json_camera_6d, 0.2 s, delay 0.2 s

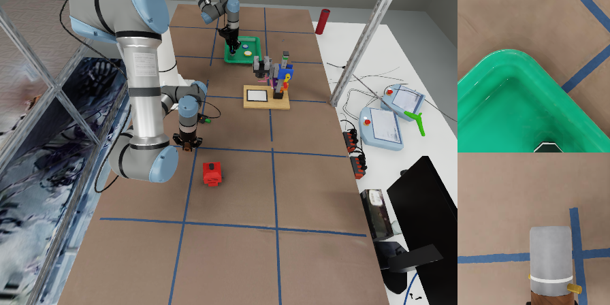R -204 -22 1162, -15 53 83, 98 18 7, 37. L 27 -725 1670, -1 57 82, -70 -59 40, 30. Camera 1005, 1 -57 -82
{"right": {"position": [-0.204, -0.022, 1.162], "rotation": [0.112, -0.829, 0.549, 0.982, 0.176, 0.066], "gripper": 0.037}, "left": {"position": [0.027, -0.725, 1.670], "rotation": [-0.713, 0.572, -0.405, -0.701, -0.594, 0.395], "gripper": 0.030}}

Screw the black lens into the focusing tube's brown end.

{"right": {"position": [-0.145, -0.148, 1.165], "rotation": [0.430, -0.853, 0.295, 0.902, 0.393, -0.179], "gripper": 0.000}, "left": {"position": [0.027, -0.725, 1.670], "rotation": [-0.713, 0.572, -0.405, -0.701, -0.594, 0.395], "gripper": 0.000}}
